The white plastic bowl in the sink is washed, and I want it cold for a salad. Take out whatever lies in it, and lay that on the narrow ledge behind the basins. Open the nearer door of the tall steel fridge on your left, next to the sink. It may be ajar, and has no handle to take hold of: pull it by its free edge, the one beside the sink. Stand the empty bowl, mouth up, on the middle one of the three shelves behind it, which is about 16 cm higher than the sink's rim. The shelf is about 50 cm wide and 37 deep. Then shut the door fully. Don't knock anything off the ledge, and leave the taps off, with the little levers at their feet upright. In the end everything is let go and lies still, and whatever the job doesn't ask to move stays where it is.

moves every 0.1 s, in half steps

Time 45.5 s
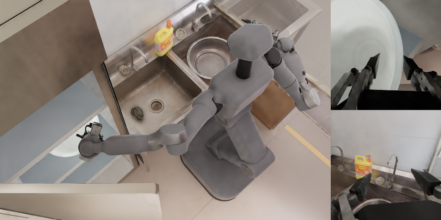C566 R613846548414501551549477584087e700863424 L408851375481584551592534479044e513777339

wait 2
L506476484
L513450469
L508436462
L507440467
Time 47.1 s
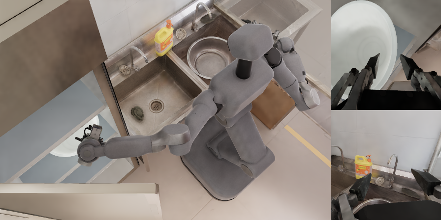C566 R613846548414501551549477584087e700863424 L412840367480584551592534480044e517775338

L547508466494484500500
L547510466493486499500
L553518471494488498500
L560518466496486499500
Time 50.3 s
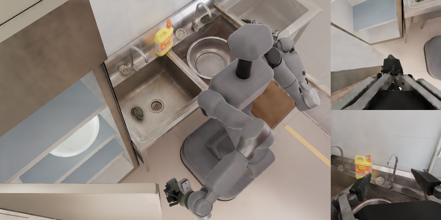C566 R613846548414501551549477584087e700863424 L499851299451582529580528553000e596769342

L535508430504484508500
L529508428504484508500e506522487
L526508428505484509500e500526482
L519510425504484511500
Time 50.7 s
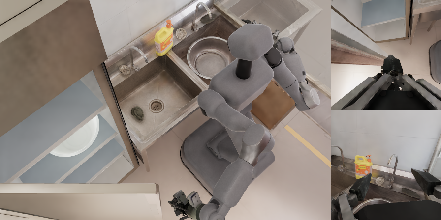C566 R613846548414501551549477584087e700863424 L504852286443578526572532562000e597775338

L513508425505484512500
L498508428506486515500
L488508427506486515500
L475506437506486515500
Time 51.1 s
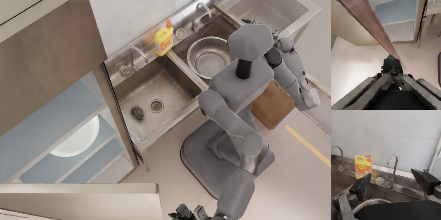C566 R613846548414501551549477584087e700863424 L502853272433570524562536570000e596784332

L462504442504486517500
L454504456504490517500
L447504466506492515500
L449500483504494514500
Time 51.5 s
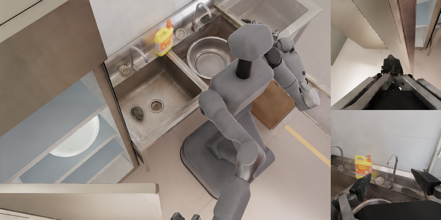C566 R613846548414501551549477584087e700863424 L493854265424561521553540575000e593791327

L454500495504496511500
L469500518505502507500
L479502534507506504500e508518496
L492500550507508501500e517514504
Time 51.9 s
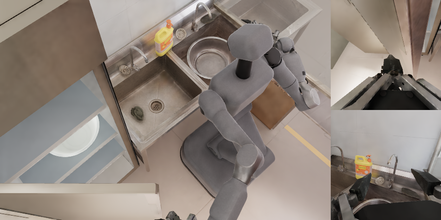C566 R613846548414501551549477584087e700863424 L487854269421557525552540575000e593794326

L497500560508508499500
L499500570510510498500
L498502574510512498500
L494502581511514499500
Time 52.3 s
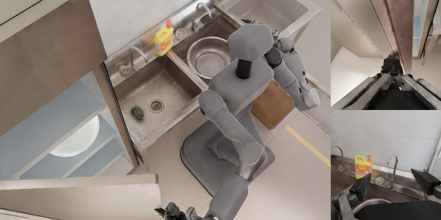C566 R613846548414501551549477584087e700863424 L487854281424555533557535574000e597794328

L493502580510512498500
L492502577508512499500
L491502579507512498500
L488502579508510496500
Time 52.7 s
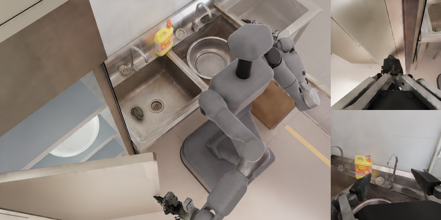C566 R613846548414501551549477584087e700863424 L486854294426554541562531572000e599793330

L486502579508510496500
L484500578507512498500
L484500578507510498500
L481500575507510498500e492472506
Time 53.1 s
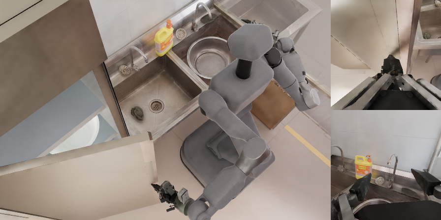C566 R613846548414501551549477584087e700863424 L482854311430552549568526569000e600790331

L481502575507510498500e486470507
L481506575507510495500
L481506575507508495500
L477504574505508497500
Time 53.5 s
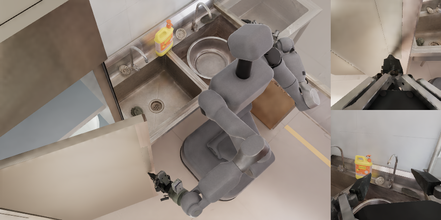C566 R613846548414501551549477584087e700863424 L478854324434551555572522566000e597785332

L474502575504508498500
L471502575504508498500e474472499
L469500574503508497500e470470498
L471504572504508495500
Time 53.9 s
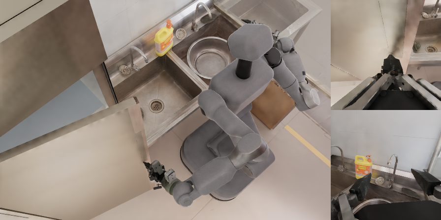C566 R613846548414501551549477584087e700863424 L472854338437550559575519564000e593781332

L470502569504508498500
L466502568504508498500
L465502570503506497500e464478496
L462502567501506498500e461476496
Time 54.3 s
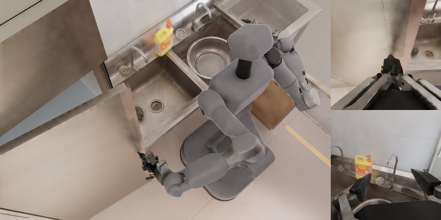C566 R613846548414501551549477584087e700863424 L464854351439549562577517561000e588779331

L462502567501506498500
L463502563
L464500558501504498500
L479500537
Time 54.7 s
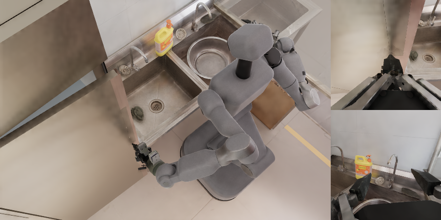C566 R613846548414501551549477584087e700863424 L457854362441549564579516559000e581777329

L481500531
L477502528500502500500
L480502530
L481502526
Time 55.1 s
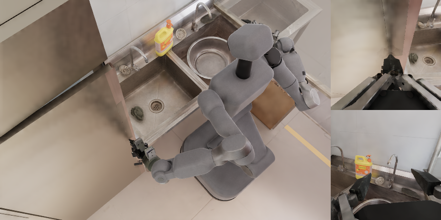C566 R613846548414501551549477584087e700863424 L453854367442548565579516558000e577777328

L485502518
L487502518
L490502515
L494502510
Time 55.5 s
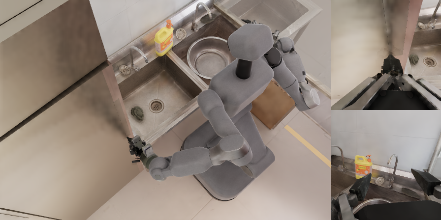C566 R613846548414501551549477584087e700863424 L450854370442548565579517558000e575777327

L494500510
L493502512
L488502514
L491502511
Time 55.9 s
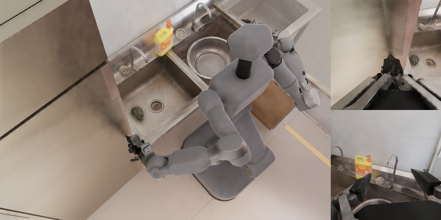C566 R613846548414501551549477584087e700863424 L448854372442548565580516558000e573776327

L498500506
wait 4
L497502503
L495502506
L495500506
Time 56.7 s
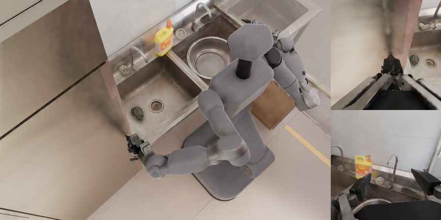C566 R613846548414501551549477584087e700863424 L448854372442549565579516559000e573776327

L496500507
L496498507
L496498507
L496498507
L496498507
L496498507
L496498507
L496498507
L496498507
L496498507
L496498507
L496498507
L509472492502502501514
L525444477502502501509
L532426456499500502540
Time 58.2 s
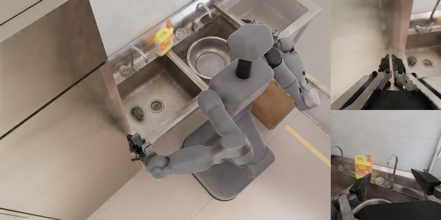C566 R613846548414501551549477584087e700863424 L452847370443548567580515557012e577775329

L536424452497498500540
L530432455499498502540
L525444461499498502540
L512470476499498502540
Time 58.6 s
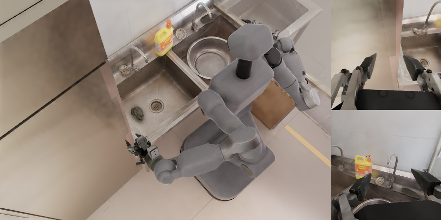C566 R613846548414501551549477584087e700863424 L458835363443548566580516558066e585772334

L502490488499500502529
L500500497500500500514
hold
hold
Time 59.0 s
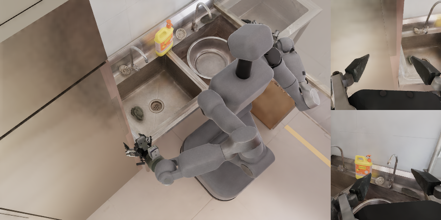C566 R613846548414501551549477584087e700863424 L458834362442548566580516558087e586772334

hold
hold
hold
hold
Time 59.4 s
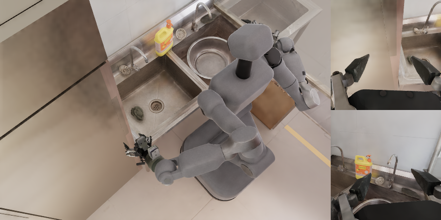C566 R613846548414501551549477584087e700863424 L458834362442548566580517558087e586772334

hold
hold
hold
hold
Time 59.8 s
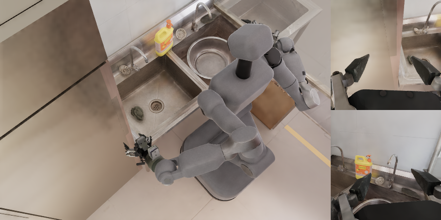C566 R613846548414501551549477584087e700863424 L458834362442548566580517558087e586772334

hold
hold
hold
hold
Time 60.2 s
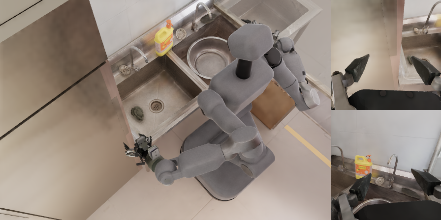C566 R613846548414501551549477584087e700863424 L458834362442548566580517558087e586772334

done
